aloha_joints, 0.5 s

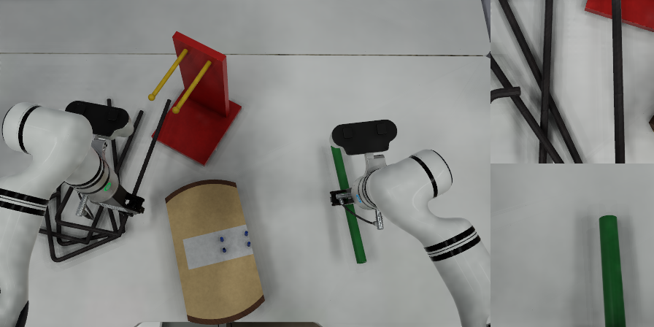R joints 33 112 -99 -76 -157 -85 199, 385 -206 45, 20 1 -98, 12 -99 2, 18. L joints -45 -115 81 63 155 100 -182, 356 207 76, -3 -5 -100, -24 -97 5, 8. Camera 156 -1 864, 34 -1 -94, 0 -100 1
[-0.794, -2.000, 1.412, 1.108, 2.714, 1.745, -3.178, 0.13, 0.567, 1.961, -1.727, -1.321, -2.736, -1.483, 3.481, 0.28]

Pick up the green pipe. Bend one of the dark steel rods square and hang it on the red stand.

[-0.754, -2.046, 1.578, 1.307, 2.657, 1.802, -3.014, 0.00, 0.721, 1.936, -1.658, -1.131, -2.747, -1.559, 3.784, 0.00]
